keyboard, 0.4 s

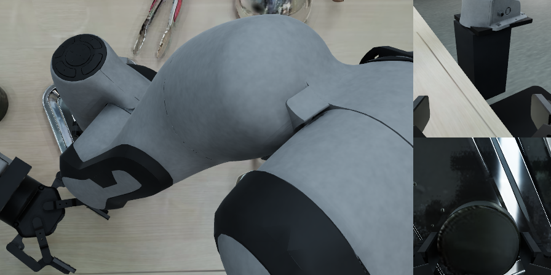R -152 873 300, 0 100 -1, 100 -1 -1, 64. L -181 795 118, 81 37 -46, -49 0 -87, 85. Camera 893, 0 94 34, 100 0 0

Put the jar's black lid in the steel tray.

R> x40
